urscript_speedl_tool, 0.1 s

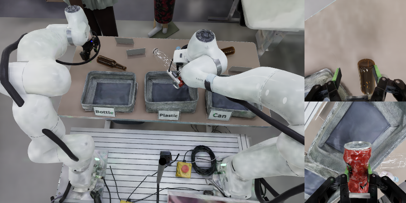R 162 885 572, -8 99 10, -65 -13 75, 40. L -361 972 785, 0 100 0, 42 0 91, 75. Camera 1046, 0 90 44, 100 0 0

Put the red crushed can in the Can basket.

speedl(in_tool([-0.226, -0.146, -0.019, -0.18, -0.19, 0.71]), a=5) # right
rq_move(191) # right
speedl(in_tool([0.000, 0.000, 0.000, 0.00, 0.00, 0.00]), a=5) # left
rq_move(32) # left
